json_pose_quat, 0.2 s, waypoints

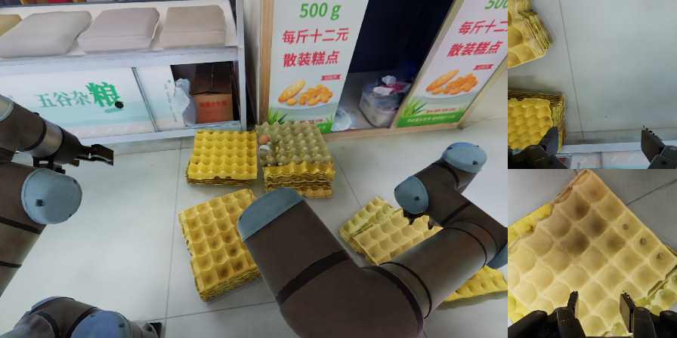R 259 -590 227, 2 -18 -98, 38 91 -16, 48. L 379 360 428, 47 -1 -88, 0 100 -1, 87. Camera -110 -49 920, 67 -3 -74, -5 -100 0
{"right": {"position": [0.259, -0.590, 0.227], "rotation": [0.028, 0.191, 0.977, -0.088], "gripper": 0.048}, "left": {"position": [0.379, 0.360, 0.428], "rotation": [0.242, -0.001, 0.970, -0.006], "gripper": 0.087}}

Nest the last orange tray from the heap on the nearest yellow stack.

{"right": {"position": [0.258, -0.595, 0.227], "rotation": [0.028, 0.191, 0.977, -0.089]}}
